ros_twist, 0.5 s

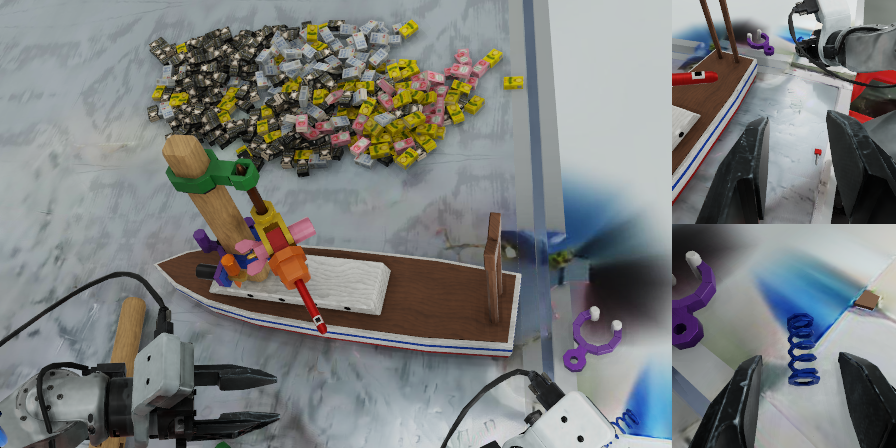R 221 -281 17, 55 -68 -49, -79 -62 -2, 41. L 186 14 159, 24 -90 -36, -97 -26 0, 29. Camera 0 -198 717, 53 25 -81, 14 -97 -21

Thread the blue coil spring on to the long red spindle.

right_twist: {linear: {x: 0.010, y: -0.012, z: -0.009}, angular: {x: 0.00, y: 0.00, z: 0.00}}
right_gripper: {position: 0.041}
left_twist: {linear: {x: 0.000, y: 0.000, z: 0.000}, angular: {x: 0.00, y: 0.00, z: 0.00}}
left_gripper: {position: 0.030}
